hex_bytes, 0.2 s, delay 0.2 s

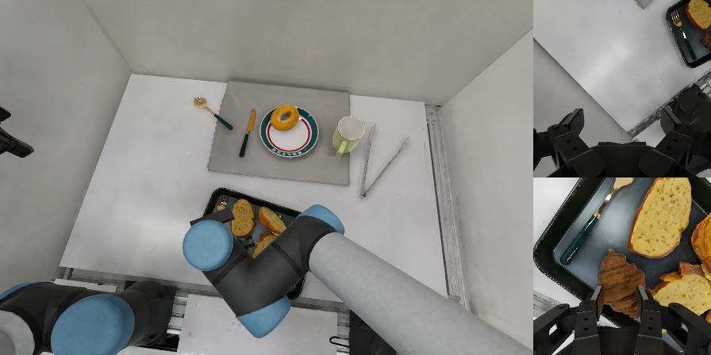R -92 679 33, -1 100 0, 93 0 37, 37. L -415 358 206, 1 100 -2, 68 -1 -74, 85. Camera 765, 0 94 34, 100 0 0

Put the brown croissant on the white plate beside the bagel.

7F98038E67E87F6830000800800800800800800002
